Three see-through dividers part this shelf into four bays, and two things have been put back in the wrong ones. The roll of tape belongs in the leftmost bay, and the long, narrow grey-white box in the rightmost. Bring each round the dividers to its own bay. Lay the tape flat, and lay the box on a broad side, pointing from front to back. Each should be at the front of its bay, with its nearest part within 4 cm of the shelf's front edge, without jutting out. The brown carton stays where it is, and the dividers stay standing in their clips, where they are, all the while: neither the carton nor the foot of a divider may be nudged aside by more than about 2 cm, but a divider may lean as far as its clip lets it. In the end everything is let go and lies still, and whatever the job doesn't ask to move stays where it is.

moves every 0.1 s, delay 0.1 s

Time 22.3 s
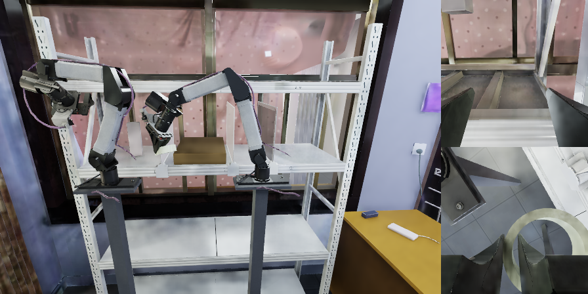C517 R419572465444580520552516584016 L345521483493555583400499492087

R421520538514523510490
R430518552517524510490
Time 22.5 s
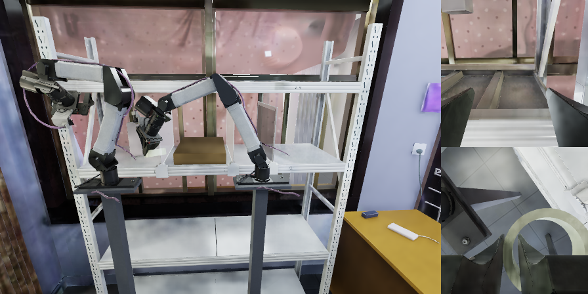C517 R406576471442576530559514579016 L345521483493555583400499492087

R439516562519526510490
R452516575521527508490
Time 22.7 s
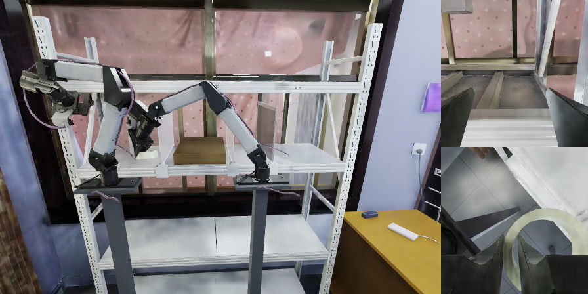C517 R398578475441572538564513576016 L345521483493555583400499492087

R462516584522529508490
R478520587520528506490
